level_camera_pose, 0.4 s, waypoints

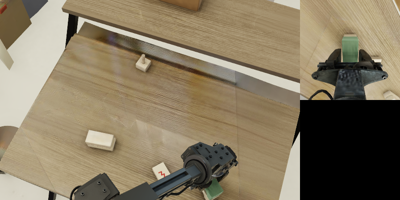R 126 789 210, 1 100 0, -88 1 -48, 40. Camera 847, 0 89 45, 100 0 0
R531697302501600500412501452040

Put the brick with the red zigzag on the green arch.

R531694303500600501412501453047
